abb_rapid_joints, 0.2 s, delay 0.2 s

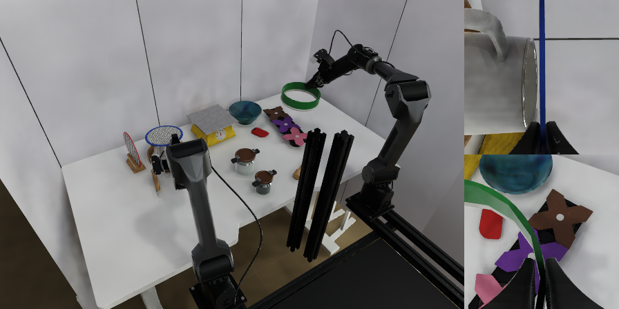R joints -20 85 -75 36 54 -57, 398 -335 232, 64 29 -71, 41 -91 0, 6. L joints -11 115 -49 5 -58 -91, 502 190 106, 96 -27 -8, 8 -3 100, 3. Camera -393 497 848, 64 -40 -66, -53 -85 0
T_ROB_R: MoveAbsJ [-19.7,85.0,-75.0,36.0,53.8,-56.7], vmax, fine, tool0;
T_ROB_R: g_MoveTo 5.6;
T_ROB_L: MoveAbsJ [-11.3,115.1,-49.3,5.3,-58.1,-91.3], vmax, fine, tool0;
T_ROB_L: g_MoveTo 2.6;

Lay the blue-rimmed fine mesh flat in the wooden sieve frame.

T_ROB_R: g_MoveTo 0.0;
T_ROB_L: MoveAbsJ [-11.3,115.7,-50.0,6.1,-57.7,-91.6], vmax, fine, tool0;
T_ROB_L: g_MoveTo 21.7;
